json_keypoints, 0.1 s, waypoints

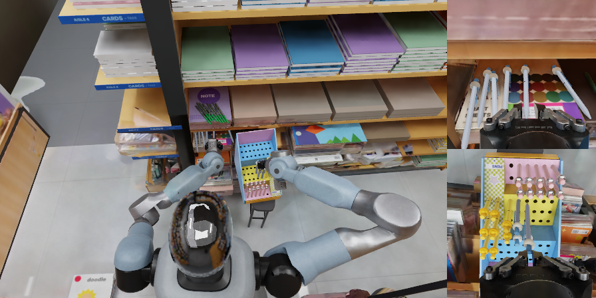R 496 -206 230, 56 13 -82, -23 97 0, 9. L 722 29 74, 82 4 -56, 6 -100 1, 21. Camera -141 -49 1286, 55 2 -83, 4 -100 0
{"right": {"points": [428.1, -222.2, 327.9, 498.9, -220.4, 229.9, 492.3, -192.4, 230.0]}, "left": {"points": [623.2, 23.6, 142.0, 723.4, 8.5, 74.6, 720.9, 49.3, 74.1]}}

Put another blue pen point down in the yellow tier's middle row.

{"right": {"points": [426.0, -222.4, 324.4, 495.6, -216.3, 226.3, 491.1, -196.8, 226.3]}, "left": {"points": [635.7, 26.8, 136.0, 736.2, 13.0, 68.8, 733.6, 53.6, 68.9]}}
